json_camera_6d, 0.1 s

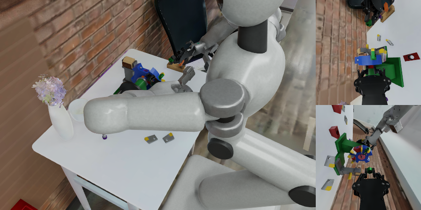R 73 -215 1296, -75 41 -53, 26 -55 -79, 20. L -30 -100 1196, -43 -30 85, 44 75 49, 20. Camera 983, 0 -68 -73
{"right": {"position": [0.073, -0.215, 1.296], "rotation": [0.612, 0.729, -0.306, 0.259, -0.551, -0.794], "gripper": 0.020}, "left": {"position": [-0.030, -0.100, 1.196], "rotation": [0.784, -0.590, 0.194, 0.444, 0.751, 0.489], "gripper": 0.020}}

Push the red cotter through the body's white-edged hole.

{"right": {"position": [0.061, -0.201, 1.288], "rotation": [0.608, 0.778, -0.158, 0.381, -0.460, -0.802], "gripper": 0.000}, "left": {"position": [-0.031, -0.100, 1.196], "rotation": [0.785, -0.588, 0.195, 0.442, 0.752, 0.490], "gripper": 0.015}}
